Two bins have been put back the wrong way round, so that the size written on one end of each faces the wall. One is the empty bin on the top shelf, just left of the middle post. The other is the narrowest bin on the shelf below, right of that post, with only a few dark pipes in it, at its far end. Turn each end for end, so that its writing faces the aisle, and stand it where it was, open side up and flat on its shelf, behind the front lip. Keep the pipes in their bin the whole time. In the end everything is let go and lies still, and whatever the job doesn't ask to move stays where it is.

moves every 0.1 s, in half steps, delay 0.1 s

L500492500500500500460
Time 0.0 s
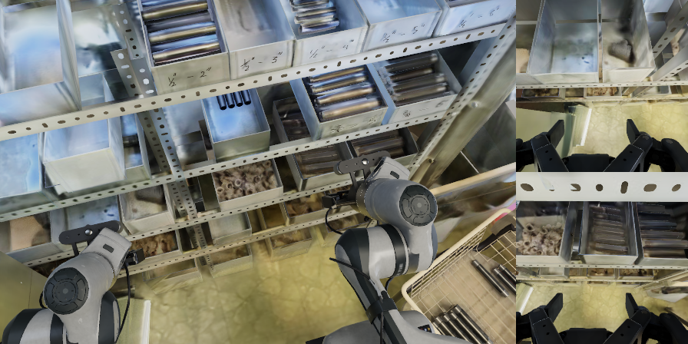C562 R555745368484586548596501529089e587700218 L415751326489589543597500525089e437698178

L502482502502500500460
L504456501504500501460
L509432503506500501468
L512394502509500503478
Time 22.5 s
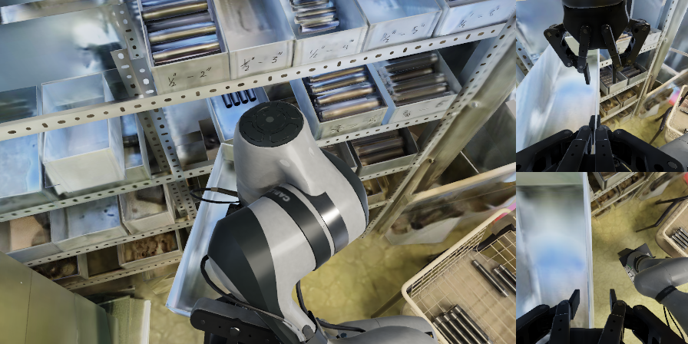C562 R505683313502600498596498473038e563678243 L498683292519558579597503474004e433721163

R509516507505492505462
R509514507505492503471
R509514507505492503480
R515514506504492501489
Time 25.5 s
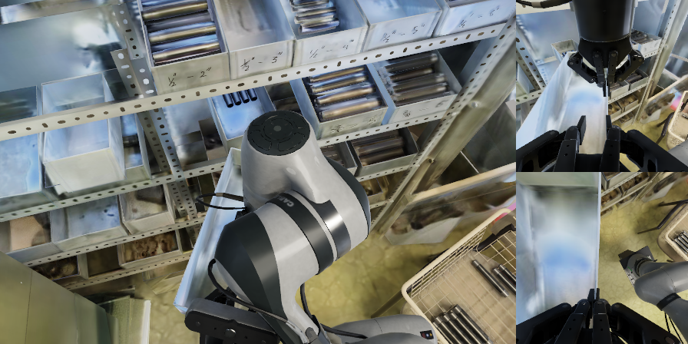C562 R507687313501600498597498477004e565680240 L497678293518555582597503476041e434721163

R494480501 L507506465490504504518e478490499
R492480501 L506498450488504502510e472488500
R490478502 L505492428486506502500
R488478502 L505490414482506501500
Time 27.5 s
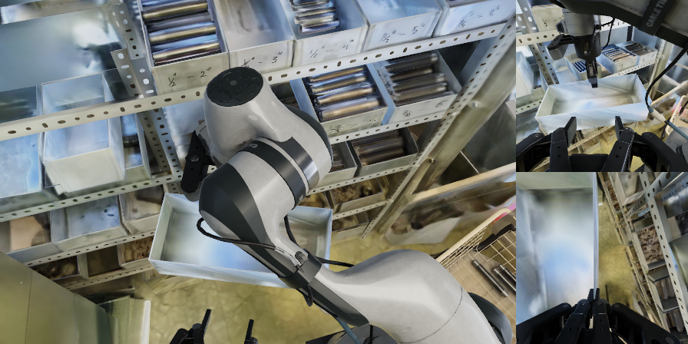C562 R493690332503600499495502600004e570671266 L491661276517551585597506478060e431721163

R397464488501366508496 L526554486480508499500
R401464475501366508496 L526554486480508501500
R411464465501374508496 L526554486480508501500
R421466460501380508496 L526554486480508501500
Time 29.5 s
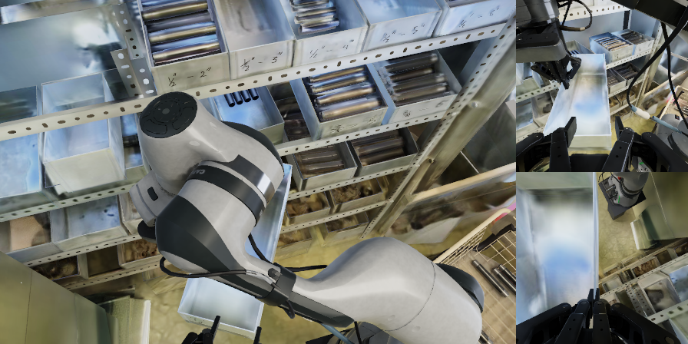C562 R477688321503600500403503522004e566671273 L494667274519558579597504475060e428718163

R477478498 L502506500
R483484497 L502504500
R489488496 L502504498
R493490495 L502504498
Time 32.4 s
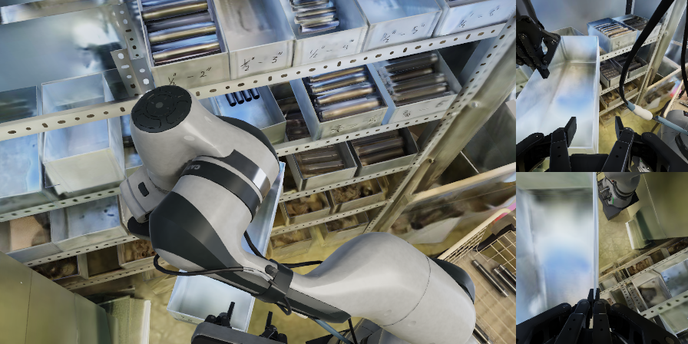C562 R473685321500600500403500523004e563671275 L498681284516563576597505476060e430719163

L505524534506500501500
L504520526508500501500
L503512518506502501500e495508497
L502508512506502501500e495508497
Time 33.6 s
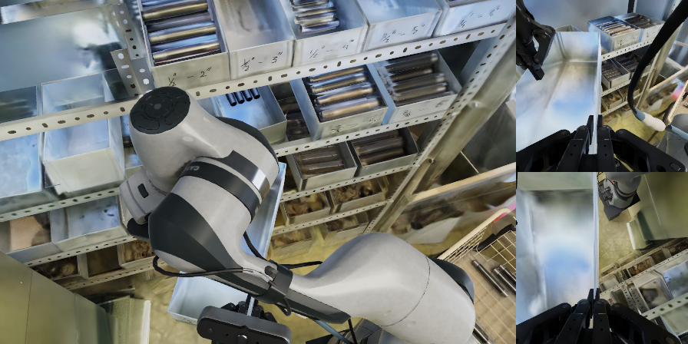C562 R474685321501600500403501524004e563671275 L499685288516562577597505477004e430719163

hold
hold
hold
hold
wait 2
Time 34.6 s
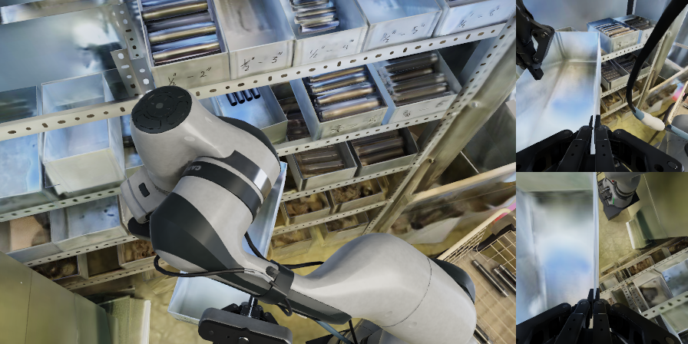C562 R474685321501600500403501524004e564671275 L499685289516561578597505476004e430720163

hold
hold
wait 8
R500502502500498500540
R500502502500500500540
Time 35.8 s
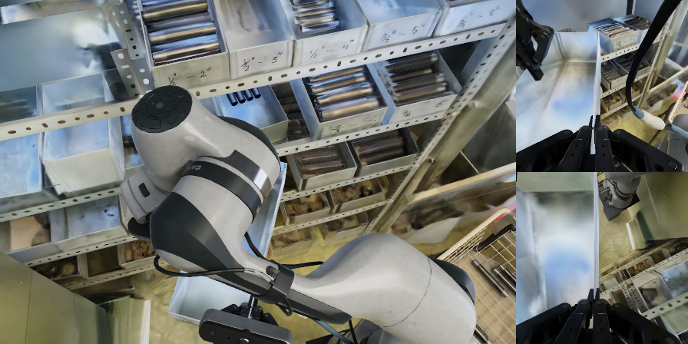C562 R474685321500600500403501523006e564671275 L499686288515561578597506476004e430720163

R500502502500500500539
R498502500500502500530 L498484502
R498494498500504500521 L498476502
R498486498500504500513 L499476504506498497496
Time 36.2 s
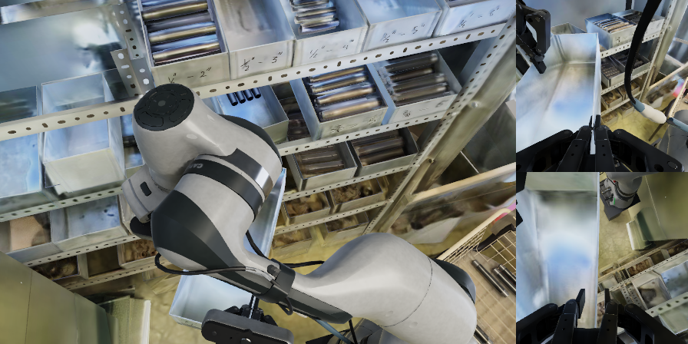C562 R474684321500600500402500522041e563671275 L499688288515562577597507475004e429720162

R497462496 L499476504506498497496
R498440498 L499476504506498497496
R509414507498514500500 L499476504506498497496
R519398515496524501500 L499476504506498497496e498494502
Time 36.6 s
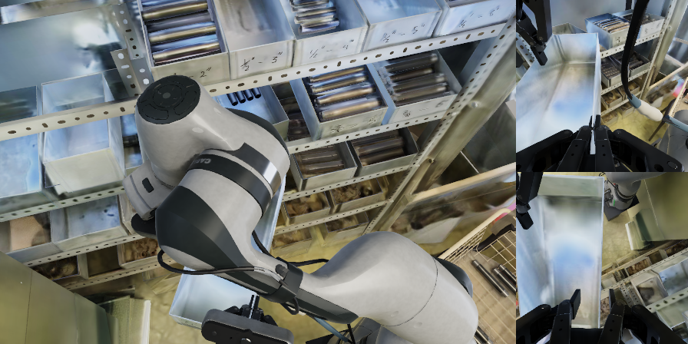C562 R476676320499600500402499521045e562671277 L499688288515562577597507475004e429720162

R552418534491550507500 L499476504506498497496e498494502
R581446550488574512500 L497476505
R611474559483592519500 L496478503
R633490558481600519500 L496480503
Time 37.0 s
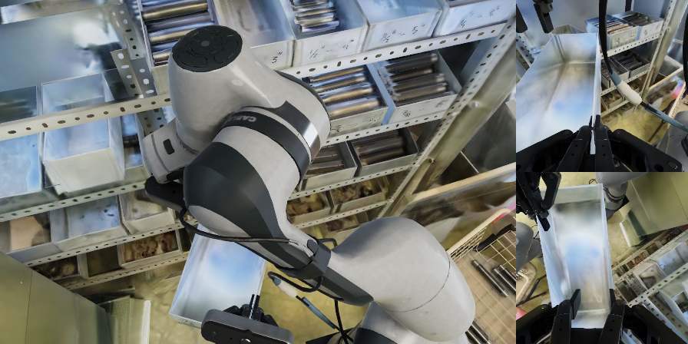C562 R487665327492600497411494545045e561671279 L499688288516562577597506475004e429720162

R648502550479606522500 L492474501
R649512545479608522500 L488468500
R645518544479608524500 L475448496
R641522546477608524500 L462432492504496499496
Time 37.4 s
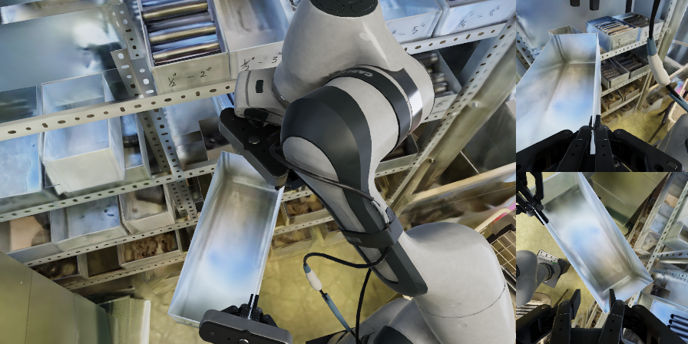C562 R511661336479598496444491582045e571671272 L498686288516561578597506475004e428720163

R624528553480608525500 L443408485502494500496
R608532558480608527500 L430392479500494502496
R567544566487606530500 L415372475500494502496
R534554572493606533500 L407356474499494504496
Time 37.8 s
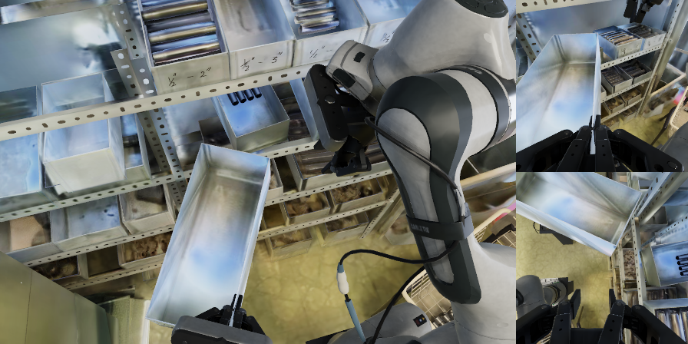C562 R531661346465594504491493599045e578673261 L489673285515558580597505478004e427718164

R486572575502604536500 L401346475499492506496
R453586574510602537500 L399340477499492506496
R428598572514602536500 L402336481499492506496
R420608569518602536500 L402336483499492506496
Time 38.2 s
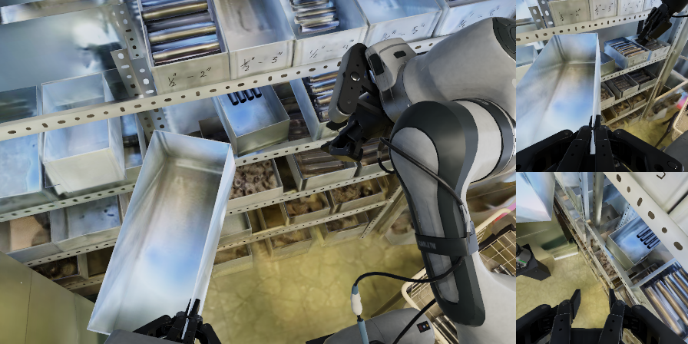C562 R528666359456585529540489591045e577678246 L474652279512557581598505481004e425711167

R420612571518602536500 L409346486497492507496
R426614572520602537500 L415354489497492507496
R440606568520596535500 L432374495497494507496
R450598565519588531500 L445390499497496507496
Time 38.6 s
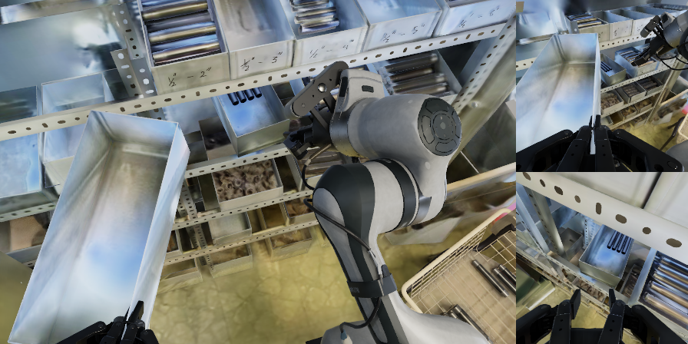C562 R515677371463573557578491562045e569685232 L460633274509556582599506486004e425701174

R466582552517574528500 L462418504497498505496
R475568545514564524500 L475438508497498505496
R485548531511548519500 L486458512497500505496
R491536520508536515500 L492472513497500507496
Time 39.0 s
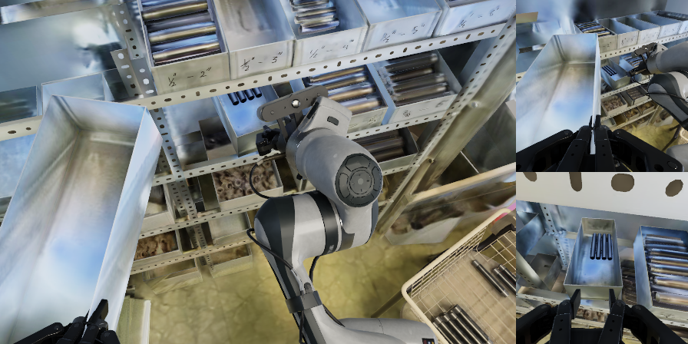C562 R509686379476565573594496535045e558690225 L455624273508556582599505487004e425695179

R497524509506524511500 L496480513497500507496
R500516502504516510500 L496484513499500506496
R500514498501510508500 L496486513
R500514498501508506500 L498486512
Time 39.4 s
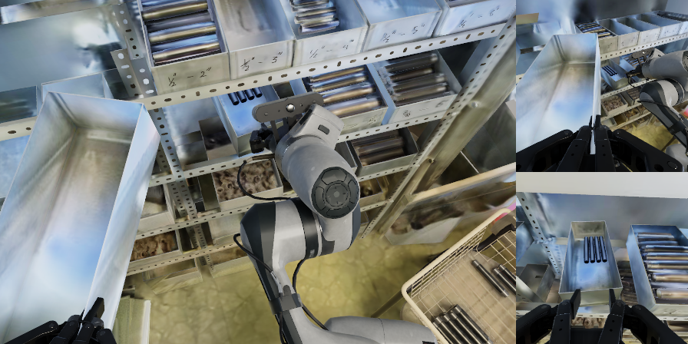C562 R508687380480562575596497528045e553692224 L455623273508557582599506487004e425694180

R498514498501506506500 L498488512
R498514498501506506500 L498488512
R498514498501506506500 L498488512
R500514498501506506500 L498488512
R500516498501506506500 L498488512
R497514496501506504500 L498488512
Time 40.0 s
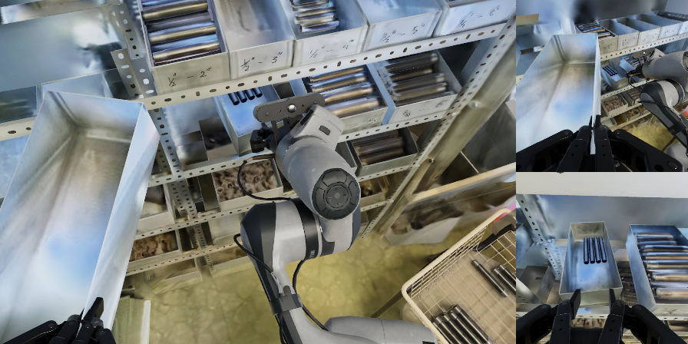C562 R509687381480562576596498527045e553692224 L455623273507556582599507487004e426693181

R495512497 L500492510
R495510497 L501494506
R495510497
R496510499
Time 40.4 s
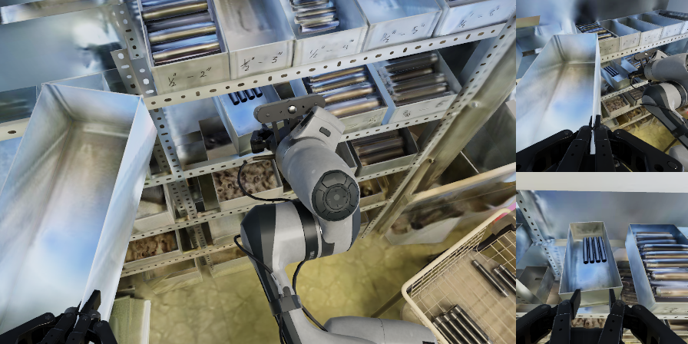C562 R509687380480562576596499526045e553693224 L454622275507557582599508487004e426692182

R496510499
R496510499
R496510499
R496510499
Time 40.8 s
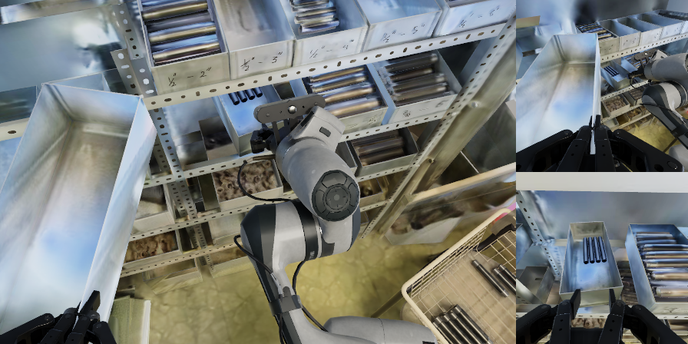C562 R509688380480562576597499526045e553693224 L454621275506557582599508487004e426692182

R498510498
R500506498
R500504498
hold
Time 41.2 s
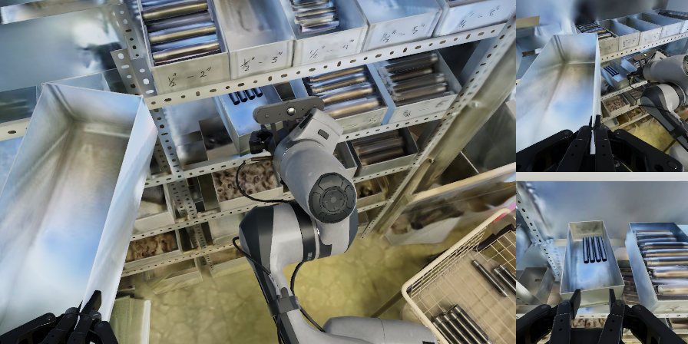C562 R508689380481562576597500525045e553693223 L455622275506557582599508487004e426692182

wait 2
R492502499500498500500 L495502507
R484504501500496500500 L490502512498498498496
R460508502500490500500 L475502532498494498496
R440514503498484500500 L459502549497490496496
R412520508498478500500 L437500575497486494496
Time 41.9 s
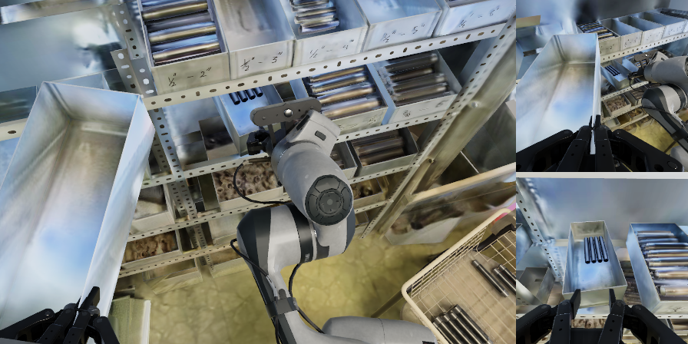C562 R505689380480561577596499526045e553692224 L453622277504558581599508489004e427691184

R393524513496472503500 L420500596497482494496
R397534530496474501500 L408498624499480494496
R408542547496478501500 L401500643499478494496
R430546560498484500500 L410502660499478494496
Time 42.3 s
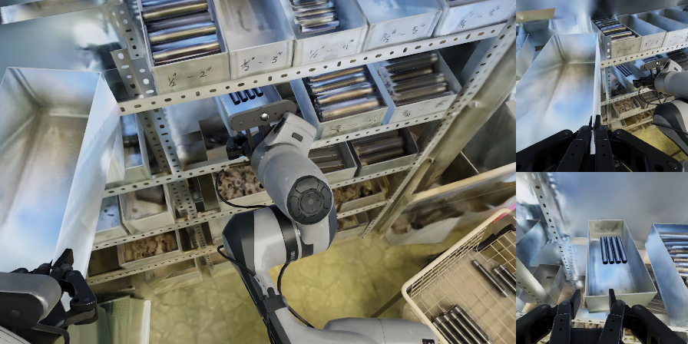C562 R492695382473561574594500535045e555689228 L440622292497561579600506499004e427686189

R446548565498488500500 L419504667499476496496
R459546561498490498500 L438504670501478496496
R470544555498492498500 L452504670503478495496
R477540548500492498500 L467504665503480495496
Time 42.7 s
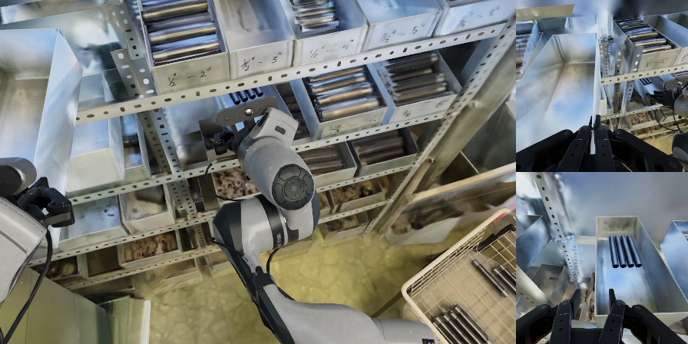C562 R486703390470561573593501537045e554684236 L428623317489563577599505510004e429680200

R480536542500494498500 L479502661503480495496
R483532533500494498500 L488498654504482497496
R486530525499494496500 L491490649506484497496
R490524516499494496500 L492486639508486497496
